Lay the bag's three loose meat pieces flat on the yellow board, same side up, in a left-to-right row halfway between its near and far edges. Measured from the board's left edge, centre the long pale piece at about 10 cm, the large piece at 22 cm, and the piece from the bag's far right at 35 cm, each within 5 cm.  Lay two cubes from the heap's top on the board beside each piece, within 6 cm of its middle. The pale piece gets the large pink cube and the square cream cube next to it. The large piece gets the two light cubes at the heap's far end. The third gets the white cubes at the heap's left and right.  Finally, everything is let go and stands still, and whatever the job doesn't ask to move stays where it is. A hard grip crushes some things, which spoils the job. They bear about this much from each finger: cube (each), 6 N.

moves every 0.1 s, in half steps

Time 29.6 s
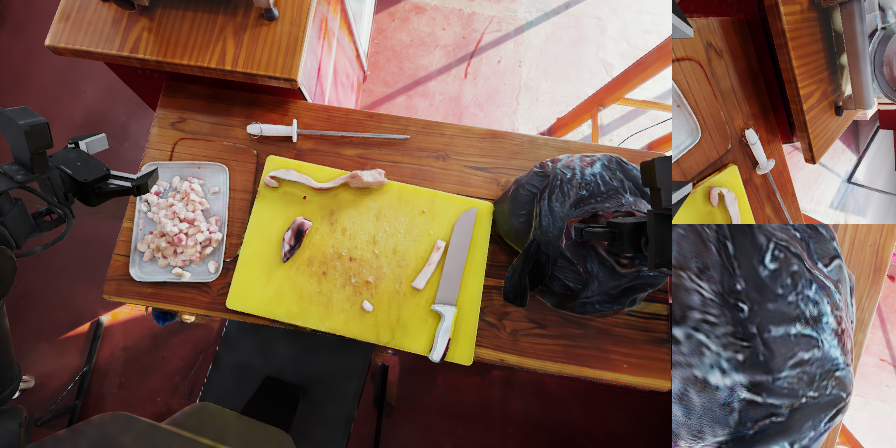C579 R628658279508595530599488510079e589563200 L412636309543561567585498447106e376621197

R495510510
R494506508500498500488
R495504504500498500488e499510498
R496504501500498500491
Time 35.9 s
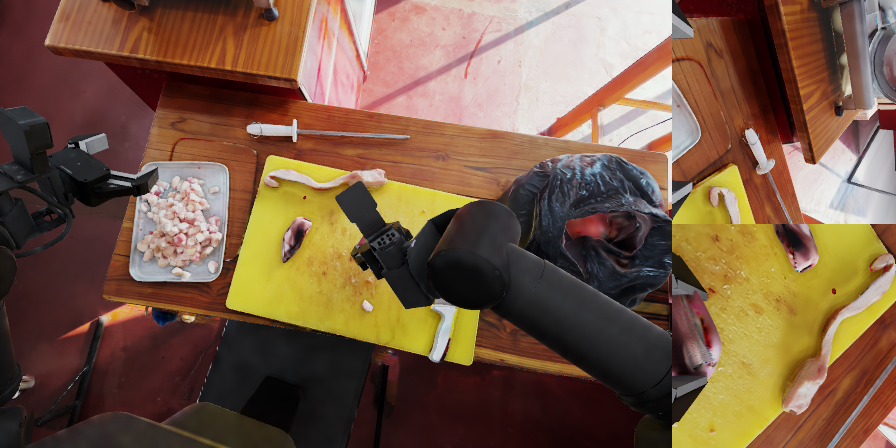C579 R518657272493595531582488555064e582576213 L412636309543561567585498447106e376621197

R432530491499490503490
R434534492499490503490e465544528
R446544490498492501490e466546519
R457546491498494501490
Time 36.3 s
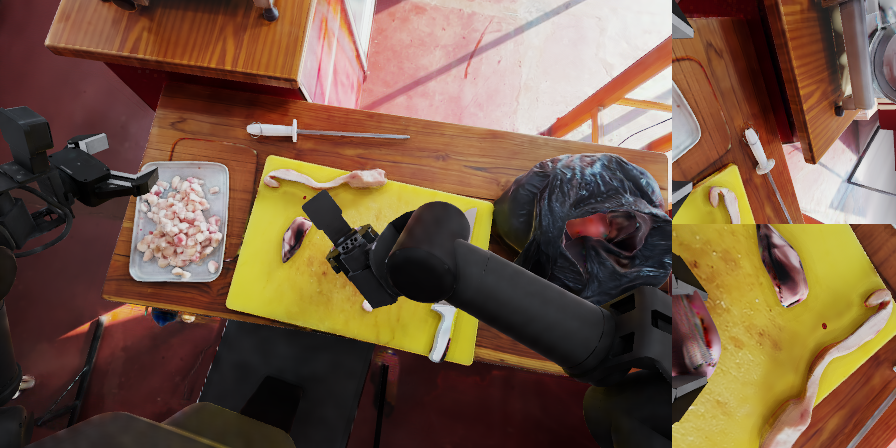C579 R505663272491595531579488561064e575583219 L412636309543561567585498447106e376621197

R474538492
R485534492
R492532494
R494530494
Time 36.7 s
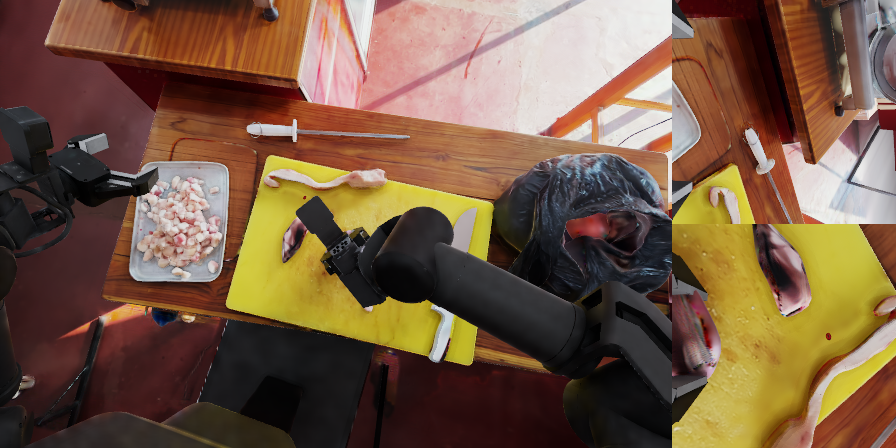C579 R502671271490595530578488561064e572587220 L412636309543561567585498447106e376621197

R494526494
R496518495
R496516495
R496514495
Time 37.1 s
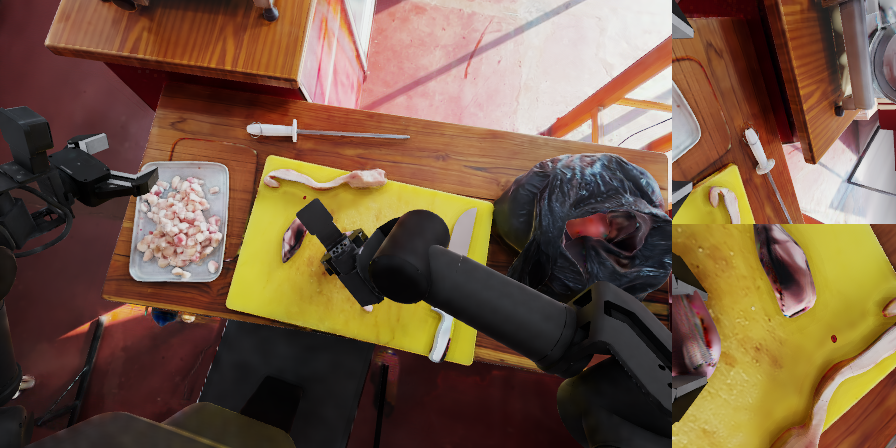C579 R502674271490595530578488561064e572589220 L412636309543561567585498447106e376621197

R496514495
R496512495
R497508499
R499506503
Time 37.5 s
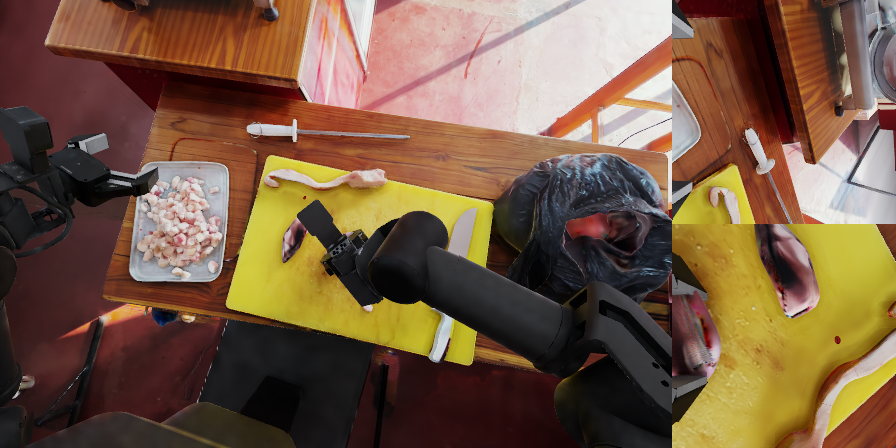C579 R502676271490595530578489561064e571589220 L412636309543561567585498447106e376621197

R499504503500498500519
R498502501500498500519
R497502497498498501517
R497502497498500501505
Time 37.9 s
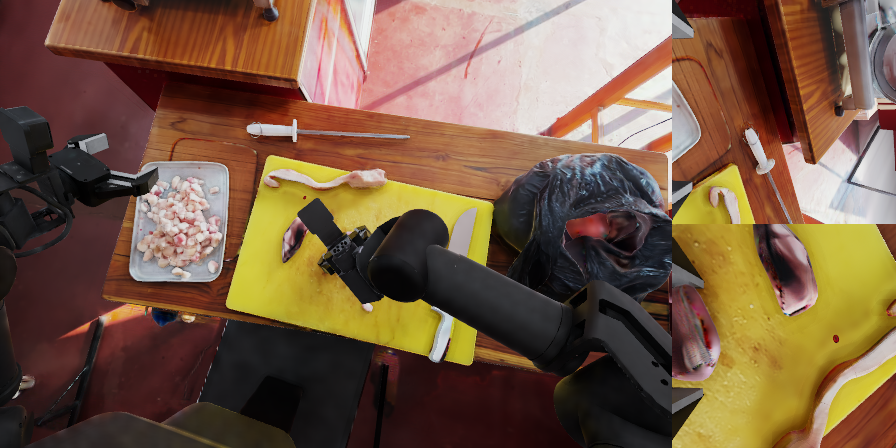C579 R502676272490595530578489562081e571589220 L412636309543561567585498447106e376621197

R497502497
R497502497
R497502497
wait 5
R503470501
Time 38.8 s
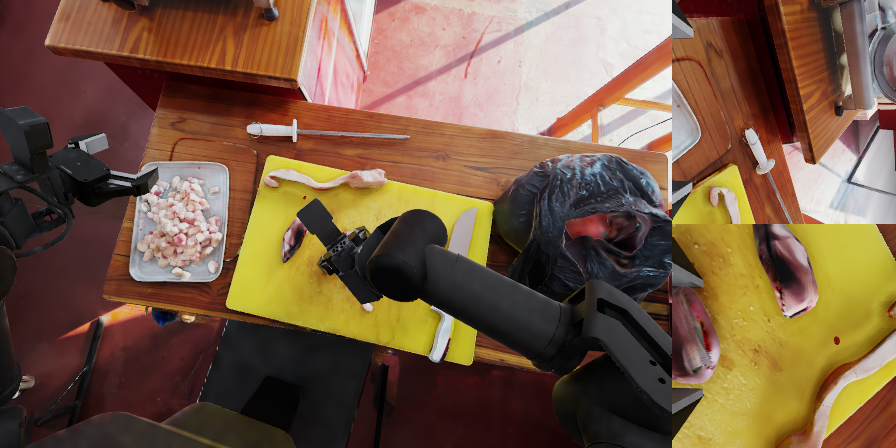C579 R502676271490595529578489562082e571589220 L412636309543561567585498447106e376621197

R504442501
R518428509
R527432506503502497500
R547446503504508494468
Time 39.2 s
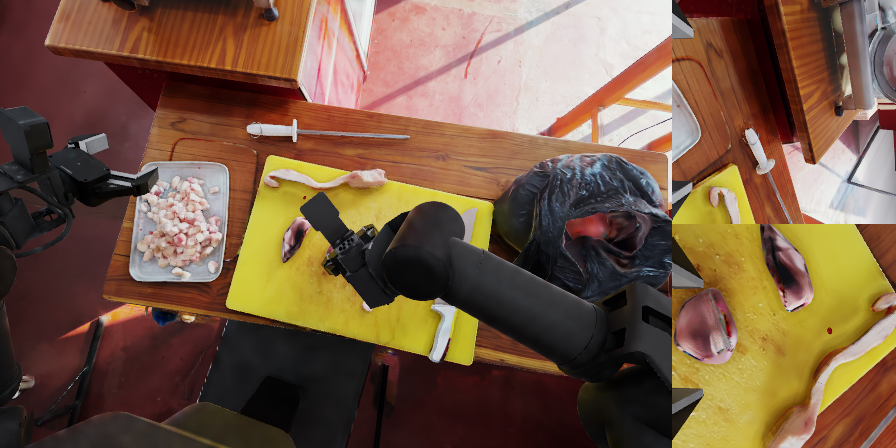C579 R506664270492595529579488561077e575583219 L412636309543561567585498447106e376621197

R558460502504510494468
R568470503502510493477e527484466
R567470506502510493494e523486467
R567472506502512493500
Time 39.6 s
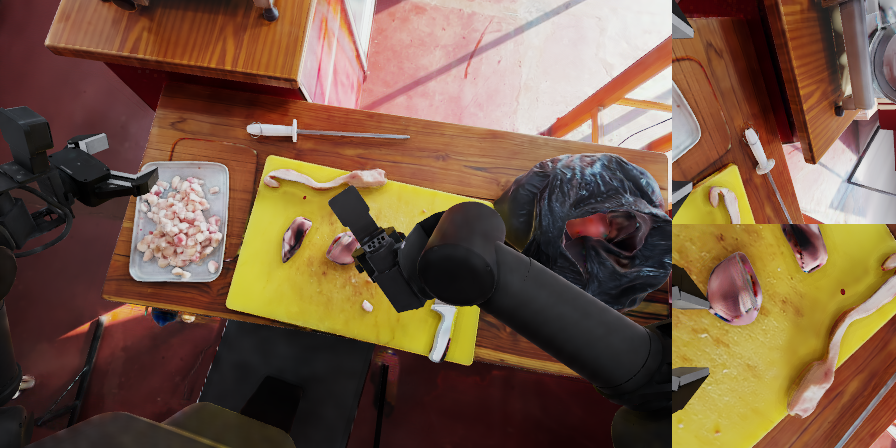C579 R519658271499595530582484555050e580579213 L412636309543561567585498447106e376621197

R568474503502512493500
R569472505502512493500
R569470505502510493500
R569470505502510493500
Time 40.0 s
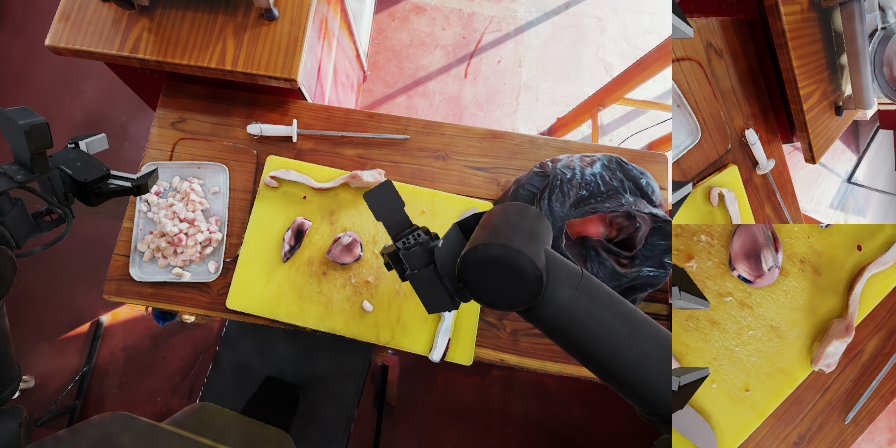C579 R533653271506595530585480548050e585575207 L412636309543561567585498447106e376621197

R569470505502512493500
R569470505502512493500
R571472506503512491500
R569472505501512491500
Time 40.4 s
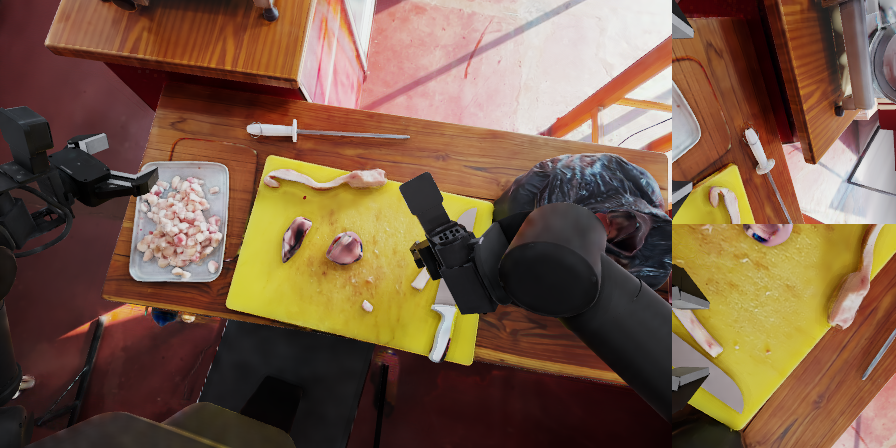C579 R546648271513595530588475541050e588570202 L412636309543561567585498447106e376621197

R569472505502512493500
R571470506504512492500
R573470506502512493500
R571470504502510493500
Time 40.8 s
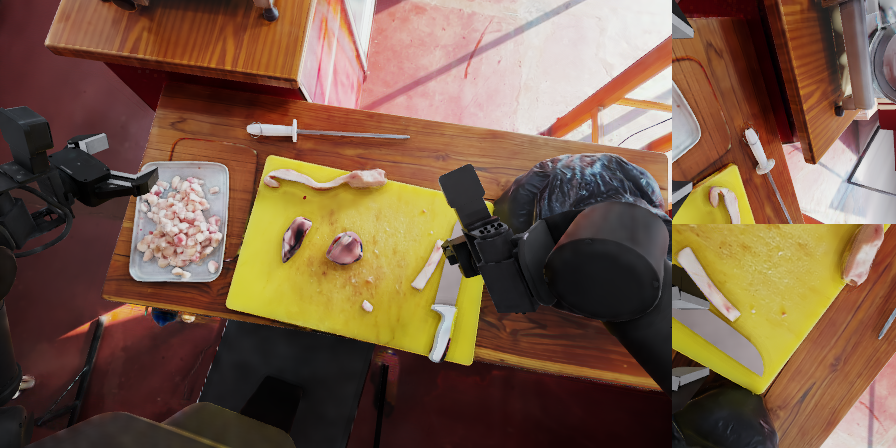C579 R560643271520594529589471534050e589566198 L412636309543561567585498447106e376621197

R571470506503512491500
R571472504501512491500
R571472504502512493500
R572472502502512493500
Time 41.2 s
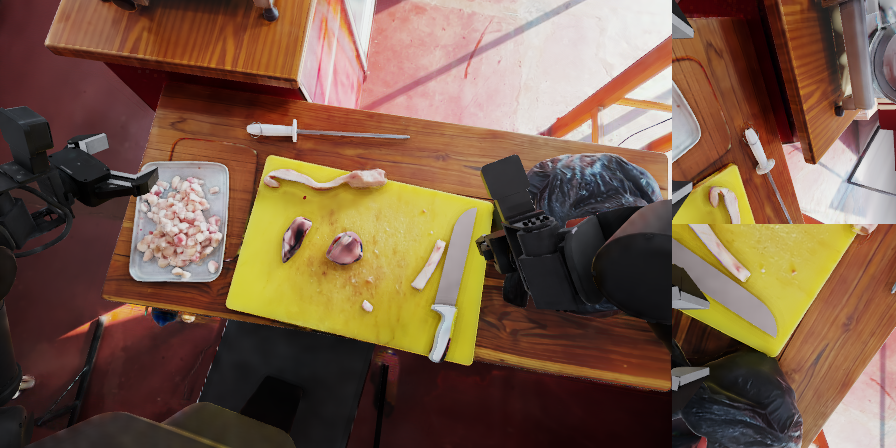C579 R574639271527592527590466527050e591563194 L412636309543561567585498447106e376621197

R571474500502512493500
R571476498502512493500
R572478494501512491500
R572482489501512491500
